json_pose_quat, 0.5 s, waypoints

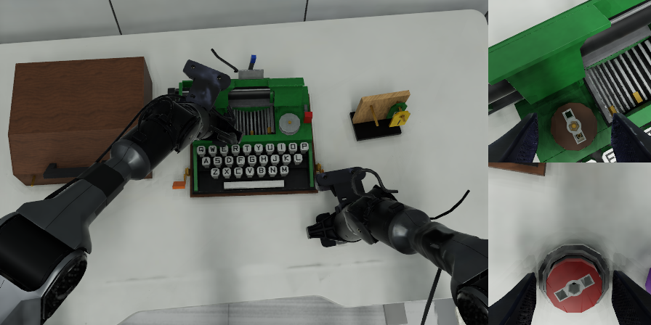R 251 -205 23, 16 2 -99, 13 -99 0, 53. L 443 10 99, 44 -24 -87, -48 -88 0, 51. Camera 23 -17 946, 37 -2 -93, -7 -100 0
{"right": {"position": [0.251, -0.205, 0.023], "rotation": [0.003, -0.994, -0.066, -0.083], "gripper": 0.053}, "left": {"position": [0.443, 0.010, 0.099], "rotation": [0.062, 0.936, -0.238, 0.252], "gripper": 0.051}}

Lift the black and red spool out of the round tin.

{"right": {"position": [0.252, -0.205, 0.023], "rotation": [0.003, -0.994, -0.065, -0.083], "gripper": 0.030}, "left": {"gripper": 0.052}}
